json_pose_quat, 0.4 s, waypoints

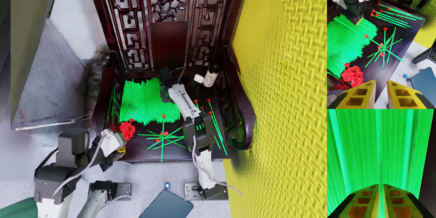R 467 -68 42, 17 0 -99, -1 -100 0, 4. L 172 121 281, 39 -58 -71, -82 -57 2, 13. Camera 75 -45 906, 36 1 -93, -1 -100 -2
{"right": {"position": [0.467, -0.068, 0.042], "rotation": [0.001, 0.996, -0.007, 0.085], "gripper": 0.004}, "left": {"position": [0.172, 0.121, 0.281], "rotation": [0.184, 0.823, -0.423, 0.330], "gripper": 0.013}}

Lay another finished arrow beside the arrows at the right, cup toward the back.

{"right": {"rotation": [-0.002, 0.996, -0.011, 0.089], "gripper": 0.024}, "left": {"position": [0.173, 0.121, 0.281], "rotation": [0.184, 0.826, -0.422, 0.326]}}
